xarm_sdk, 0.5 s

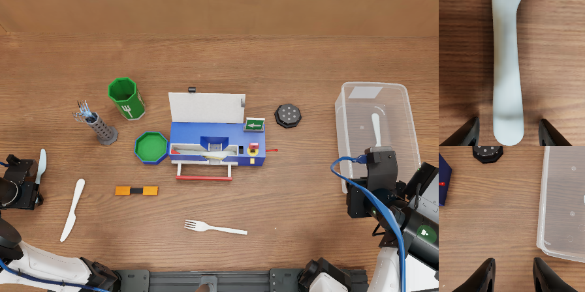R 209 -318 213, 56 4 -83, 8 -100 0, 29. L 213 491 16, 0 0 -100, -2 -100 0, 45. Camera 53 -32 861, 35 1 -94, -1 -100 -1
right.set_servo_cartesian([208.7, -318.4, 212.6, 179.7, -34.3, 4.8])
right.set_gripper_position(267)
left.set_servo_cartesian([213.2, 491.1, 15.5, 179.8, 0.1, -1.4])
left.set_gripper_position(408)

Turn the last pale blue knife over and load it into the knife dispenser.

right.set_servo_cartesian([208.7, -318.3, 212.7, 179.8, -34.4, 4.8])
right.set_gripper_position(273)
left.set_servo_cartesian([211.4, 490.4, 10.4, 179.7, 0.6, -1.4])
left.set_gripper_position(344)
